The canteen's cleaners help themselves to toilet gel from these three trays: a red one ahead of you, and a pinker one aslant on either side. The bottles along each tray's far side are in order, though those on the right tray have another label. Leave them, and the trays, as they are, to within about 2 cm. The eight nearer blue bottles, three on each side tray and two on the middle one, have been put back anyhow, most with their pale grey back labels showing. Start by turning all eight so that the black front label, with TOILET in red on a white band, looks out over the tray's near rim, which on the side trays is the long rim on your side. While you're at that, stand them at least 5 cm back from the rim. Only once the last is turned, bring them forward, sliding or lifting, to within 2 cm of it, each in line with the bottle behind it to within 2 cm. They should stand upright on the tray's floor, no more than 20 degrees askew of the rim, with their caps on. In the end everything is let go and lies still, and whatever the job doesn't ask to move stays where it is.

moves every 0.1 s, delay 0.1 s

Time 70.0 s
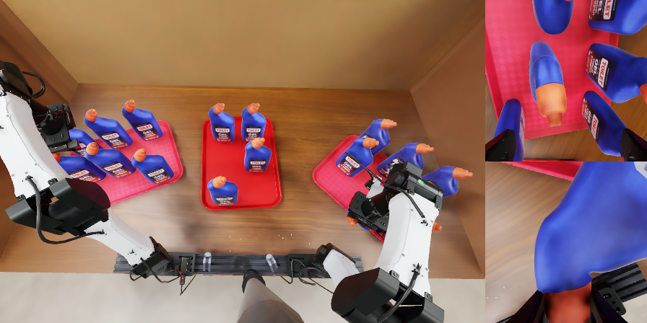C565 R585670284498600499584501445029 L382636333487597520463477590071

R502499499
hold
hold
R500503499499495497490
R499505498498490496490
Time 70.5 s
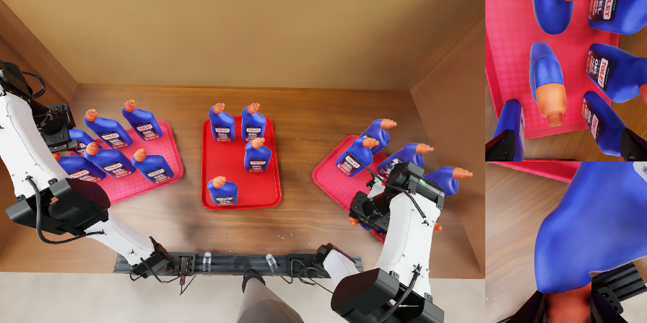C565 R586670284499600499583500445029 L382636333487597520463477590071

R498509497496485494490
R496513496494482493490
R494520496494481492490
R493523497495481491490
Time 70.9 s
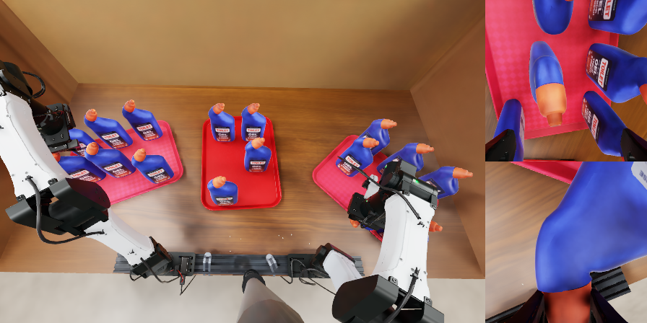C565 R586670283508600495589491455029 L382636333487597520463477590071

R493525496495483491490
R493525496494484490490
R493527496495487490490
R492528496495490491490
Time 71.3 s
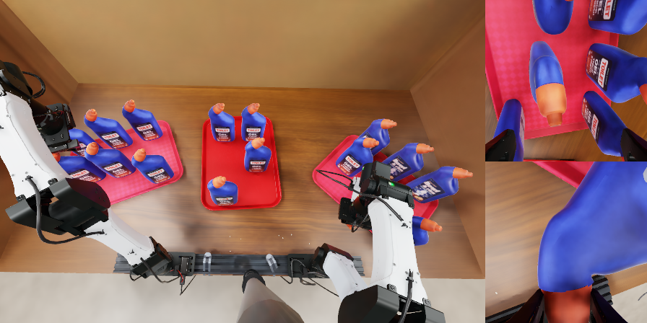C565 R586677282522597493593477472029 L382636333487597520463477590071

R493522496497494494490
R494521496497496495490
R495521496498497496490
R495520495497497497490
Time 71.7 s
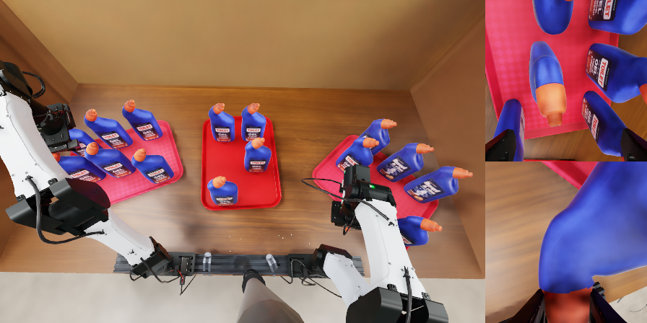C565 R585682282531595492592468479029 L382636333487597520463477590071

R494519494497497498490
R494518495497497498490
R494519495497497499490
R494516495497497500490
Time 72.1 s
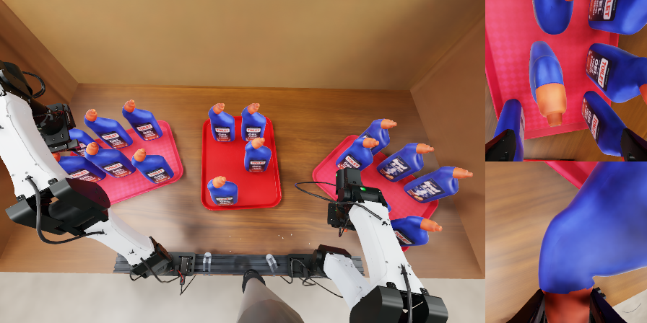C565 R585685282536593492591463480028 L382636333487597520463477590071

R494516495496497501490
R494517494496497501490
R494516494496497501490
R494514493496497501490
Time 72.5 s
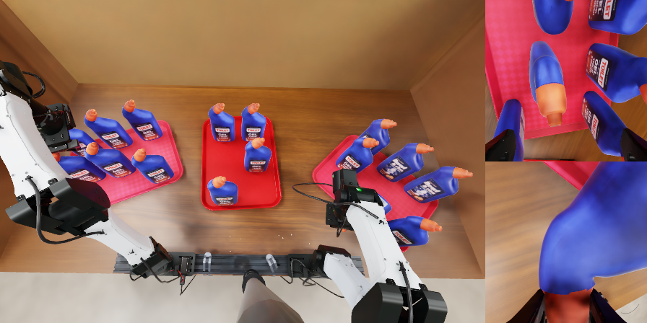C565 R585687282538592493590461480028 L382636333487597520463477590071

R494512494496497502490
R494512494496497502490
R494511494496497502490
R494511494496497502490
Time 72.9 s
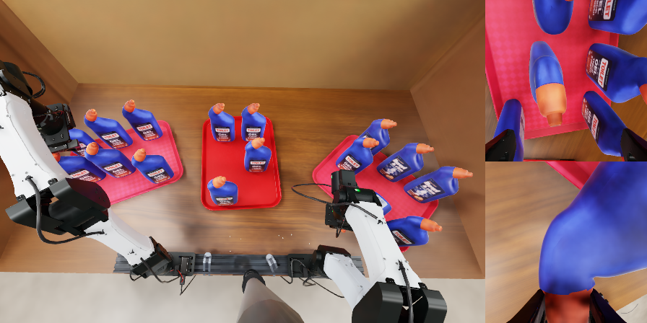C565 R585688282539592493590460480028 L382636333487597520463477590071

R494509495497497503490
R495506496497498503490
R495504497498499503490
R495503498499499503490
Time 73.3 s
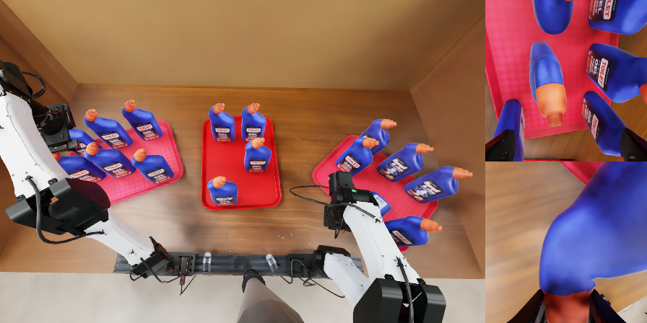C565 R585689281539592491590460482028 L382636333487597520463477590071

R496502498499499503490
R496502499
R497501500
R497501500
R498501500
R498501500
R498501500
R498501500
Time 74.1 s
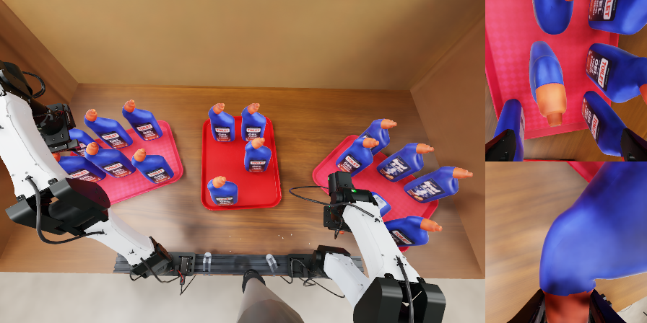C565 R584690281539592491590460483028 L382636333487597520463477590071

R498501500
R498501500
R498501500
R498501500
R498501500500500501531
R498501500500500501531
R499500500500501500524
R506497500500501496500
R508497500501501494500
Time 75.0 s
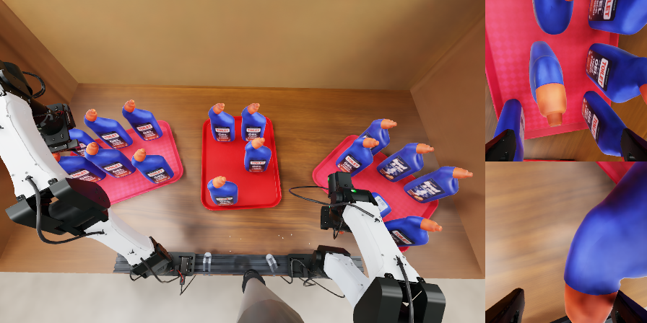C565 R581691281533594491593466484058 L382636333487597520463477590071

R508497501501501494500
R503486501500501495514
R497475502500501496514
R498472508507508499513
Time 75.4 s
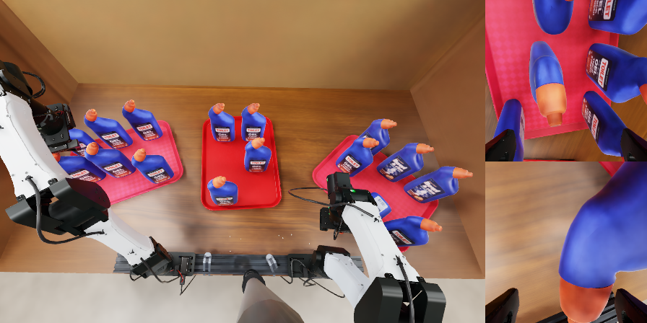C565 R582690279535593488592464487068 L382636333487597519463477590071

R502475516514516500507
R504482513516521502509
R503486510515523504506
R503489509515523505509
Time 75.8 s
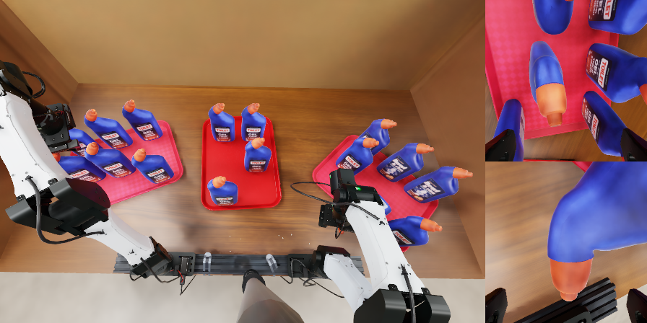C565 R582684280534594490590465473082 L382636333487597519463477590071

R502490510516523505507
R502492510516523505500
R502492510516523505500
R503493511516523505500
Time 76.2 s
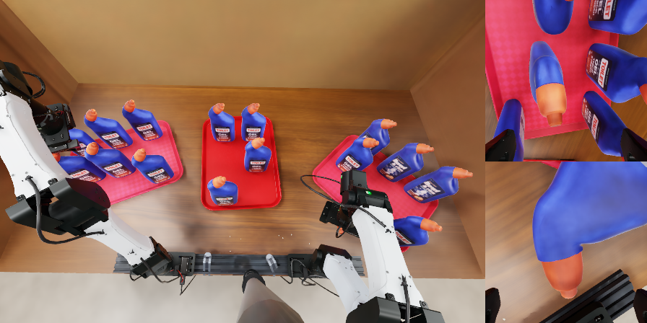C565 R583683280528596493582472450090 L382636333487597519463477590071

R503494511516523505500
R503496510516523505500
R503497509515523505500
R502498507514523505500
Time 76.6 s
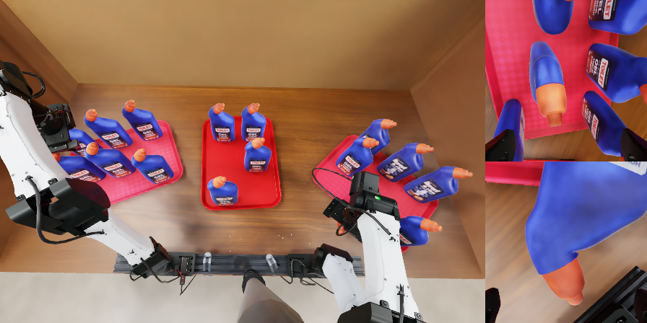C565 R584682282524597501569483430090 L382636333487597519463477590071

R502501506513523506500
R502502505514524506500
R502502504514524506500
R500500503510517505500
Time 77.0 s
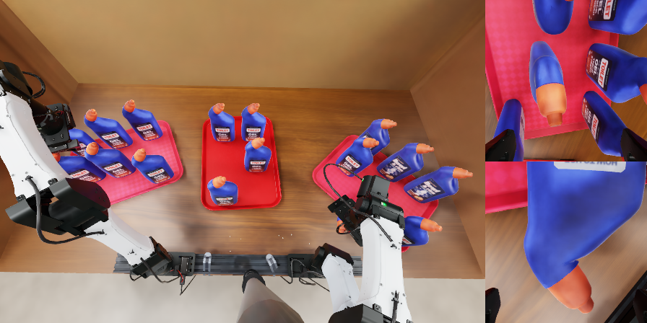C565 R586683283521597508551496414090 L382636333487597519463477590071

R499500504506510503500
R499500504504505502500
R500499503503503501500
R500500502503502501500
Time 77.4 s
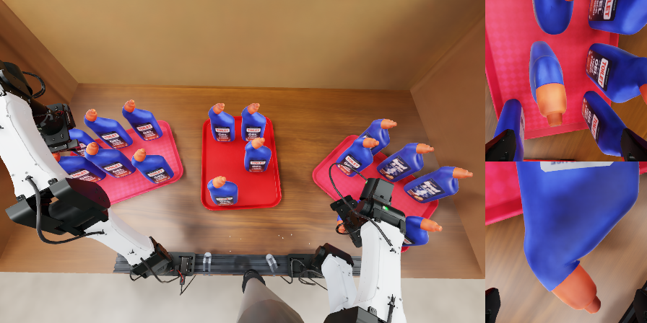C565 R586683284520597510543501410090 L382636333487597519463477590071

R500499503503502501500
R500499502
hold
hold
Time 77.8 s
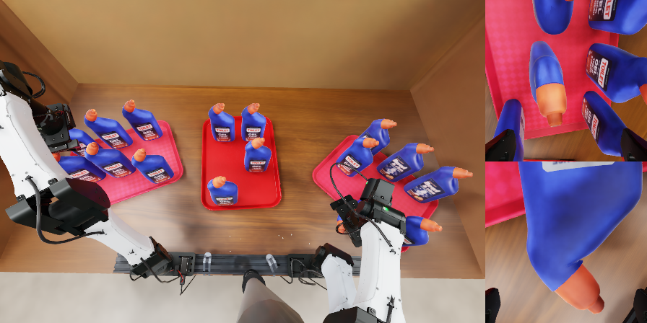C565 R586683284519597512542503409090 L382636333487597519463477590071

hold
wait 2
R503510504500502499500
R505517508500504499500
R504519505498504500500
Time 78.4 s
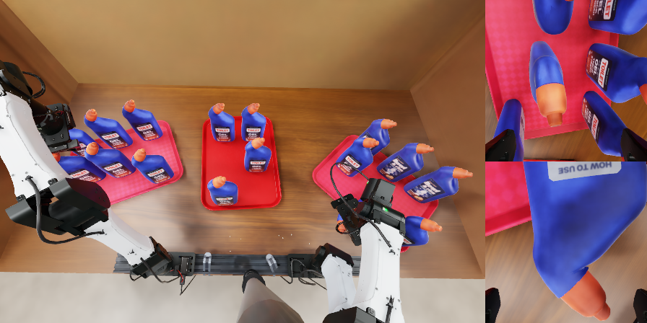C565 R587684286520597515540506409090 L382636333487597519463477590071

R503519500496503501500
R503517499497501500500
R503515498
R502512497
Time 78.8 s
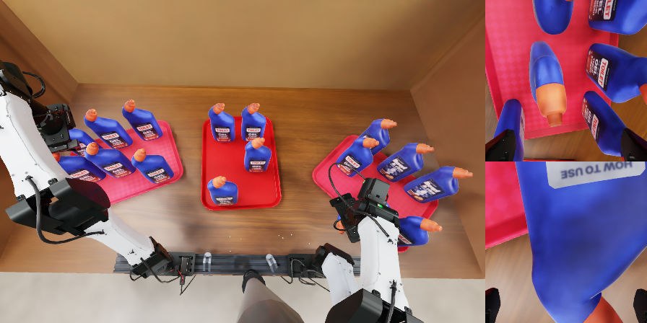C565 R588690288520597514538506407090 L382636333487597519463477590071

R502511497497500500494
R502510498497500500494
R502511498
R502509497
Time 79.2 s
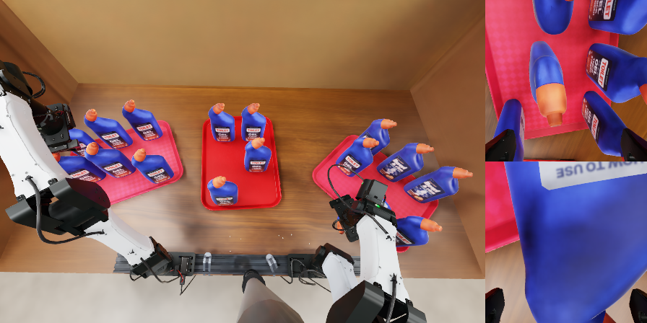C565 R588693288520597514537505407084 L382636333487597519463477590071

R502507497
R501506497
R501505497498498499460
R500504497498498499460
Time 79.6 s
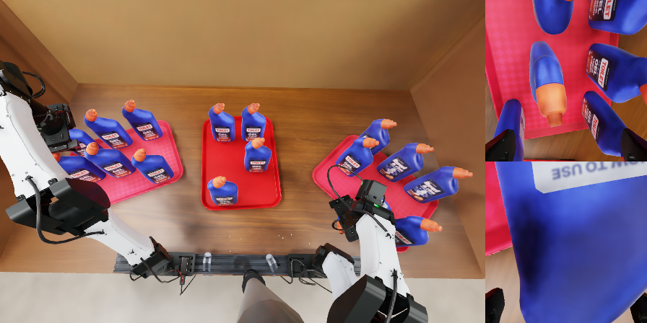C565 R589694288520597513536505407073 L382636333487597519463477590071

R501502498498498499460
R501502496497499499460
R501502496497499499460
R501502496498499499460
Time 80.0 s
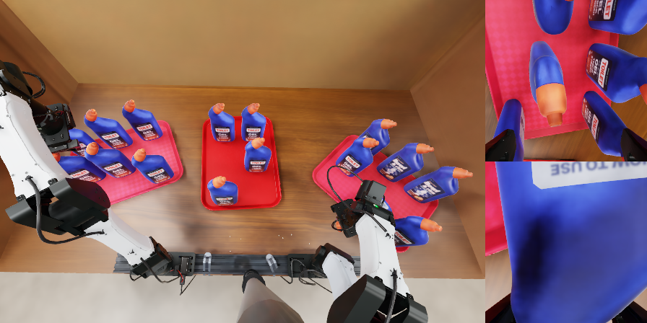C565 R589695288520597514537506407057 L382636333487597519463477590071

R501502497
R501502497
R501502497
R500502497
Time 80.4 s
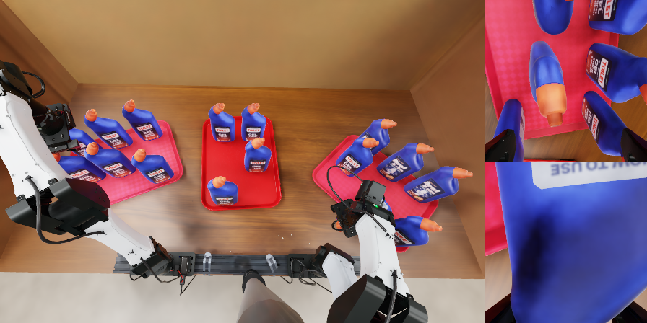C565 R589695288520597514537505407057 L382636333487597519463477590071

R500501497
R500501497
R501501497
R501501497
R500501497
R500501498
R500501498
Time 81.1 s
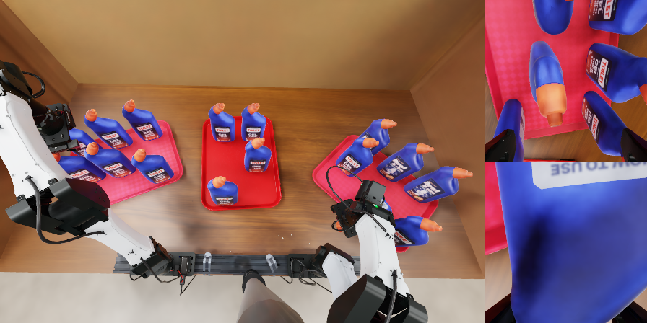C565 R589695288520597513538505408057 L382636333487597519463477590071

R500501498
R500501498
hold
hold
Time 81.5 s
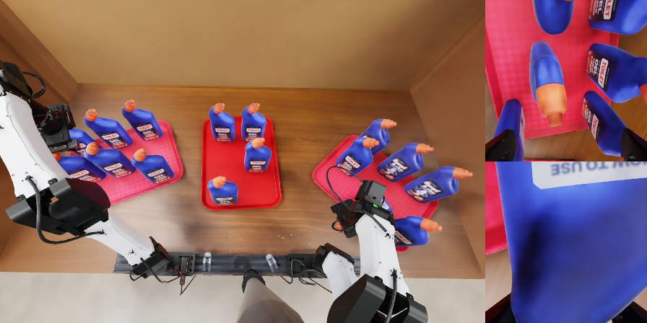C565 R589695288521597513538504408057 L382636333487597519463477590071

R498497498498498504490
R498493498497495507490
R497488500497492509490
R496484503498490511490
R495477508499486514490
R495471510499483517490
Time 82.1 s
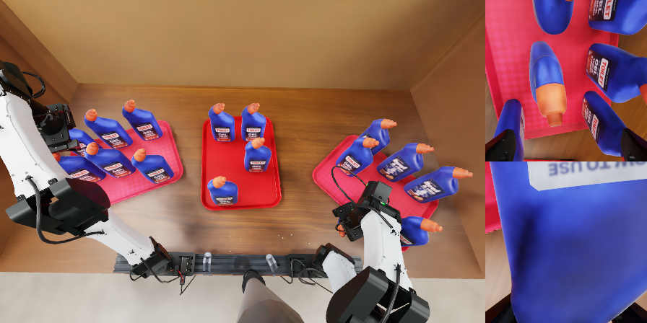C565 R588694283512599503543498410057 L382636333487597519463477590071

R498467515501480517490
R502466520503478517490
R503467523504476516490
R503467525505475516490
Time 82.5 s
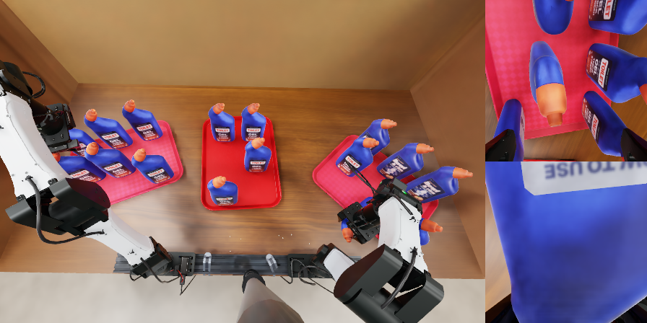C565 R587687279494599489555494417057 L382636333487597519463477590071

R503471525507477513490
R504476525508481510490
R505478524508484507490
R506479523507485506490
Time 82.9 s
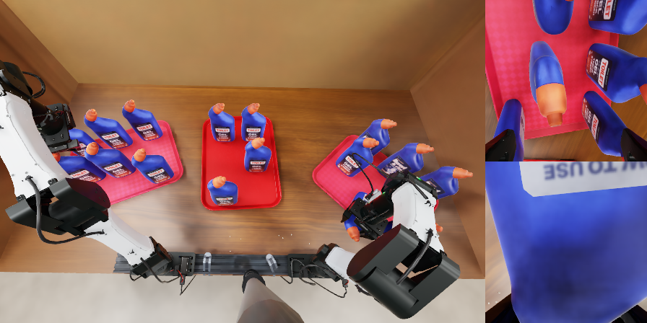C565 R587682279483596479571497429056 L382636333487597519463477590071

R507476522506482506490
R508474521506478505490
R510475521507474503490
R513476521509473502490
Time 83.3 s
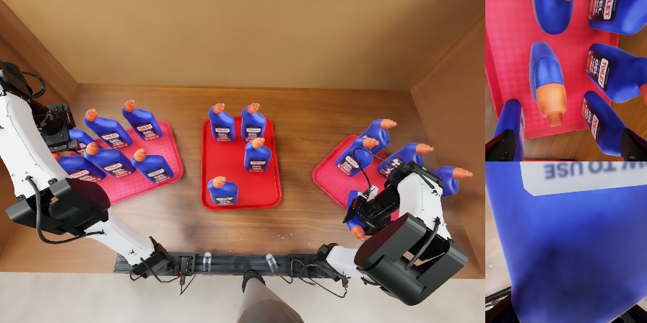C565 R587677278478593470581500442056 L382636333487597519463477590071

R516477521510472501490
R518478521510471500490
R519478522510470500490
R520478522510469501490
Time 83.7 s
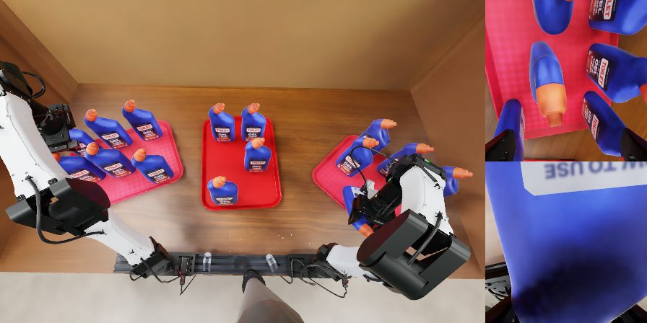C565 R590674278485592464594502465056 L382636333487597519463477590071

R515482521510478501490
R510485520510486500490
R505487519510492500490
R504488520510496500490
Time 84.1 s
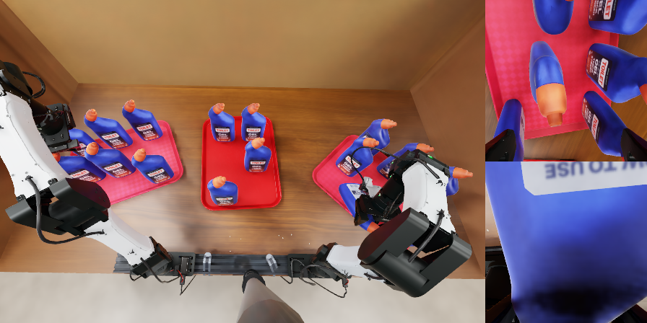C565 R594672278491592462599503485056 L382636333487597519463477590071

R503488521510497500490
R502488521510498500490
R502490519509499500490
R500493513507500501490
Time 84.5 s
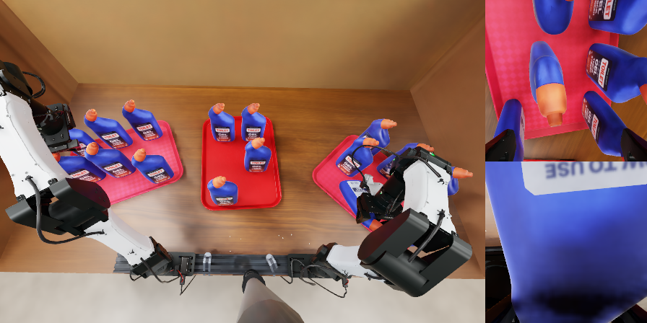C565 R595670280493593464599502488056 L382636333487597519463477590071

R499496508505500501490
R498498504503500501490
R499498502
R500498501
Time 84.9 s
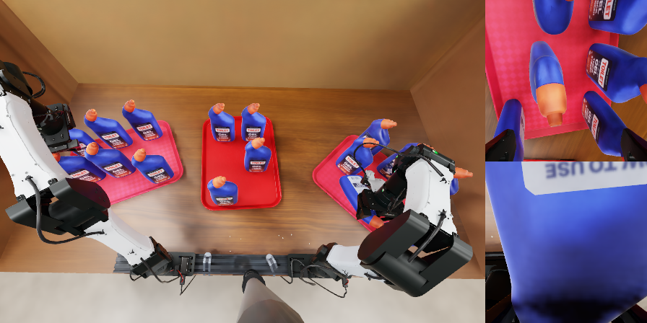C565 R595669283492594468599504489056 L382636333487597519463477590071

R501498501
hold
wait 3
R503498497499493499490
R506497495498485499490
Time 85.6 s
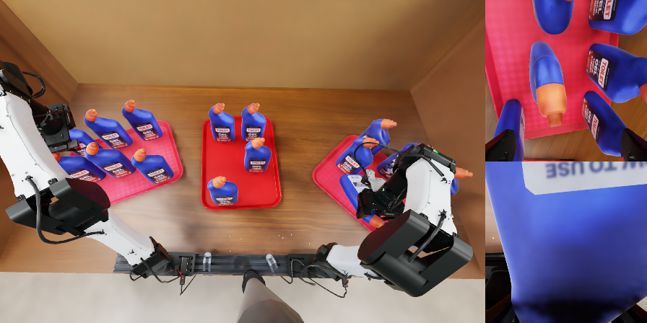C565 R595669283492595469599505489056 L382636333487597519463477590071

R509496495497478498490
R512495496495475497490
R514495497494474497490
R516494499494474496490
